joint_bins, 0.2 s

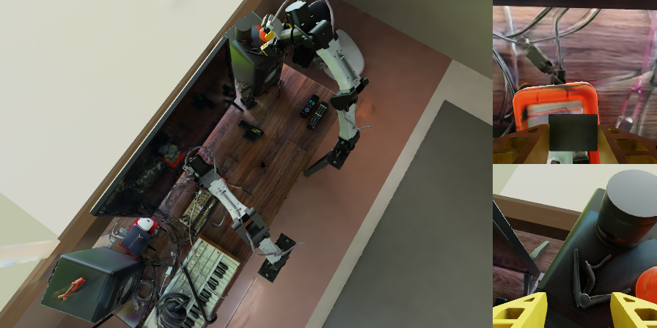R joints -11 122 149 -69 -18 -18, 523 -362 371, 76 18 -62, 25 -97 3, 42. L joints -16 126 102 -45 -3 -17, 495 181 75, 37 -3 -93, 2 -100 5, 30. Camera 221 236 1251, 11 -17 -98, -83 -55 0

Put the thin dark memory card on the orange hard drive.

128 128 128 128 128 128 113 128 129 125 133 128 127 0
